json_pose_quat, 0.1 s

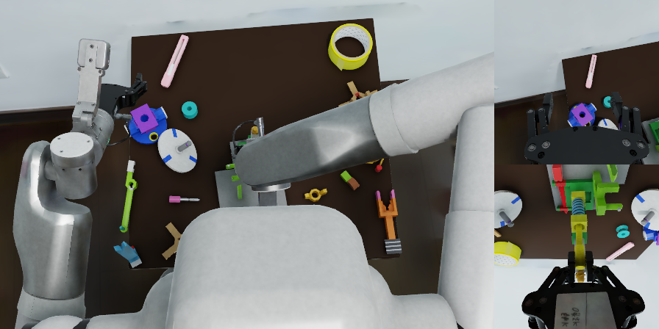R 366 -8 191, 37 3 -93, -9 100 -1, 12. L 463 238 305, 80 -8 -59, -12 -99 -2, 70. Camera 10 23 1291, 28 -1 -96, -3 -100 0
{"right": {"position": [0.366, -0.008, 0.191], "rotation": [0.191, -0.044, 0.981, 0.006], "gripper": 0.012}, "left": {"position": [0.463, 0.238, 0.305], "rotation": [0.018, 0.889, -0.059, 0.454], "gripper": 0.070}}

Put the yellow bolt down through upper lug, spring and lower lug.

{"right": {"position": [0.364, -0.009, 0.183], "rotation": [0.189, -0.044, 0.981, 0.006], "gripper": 0.000}}
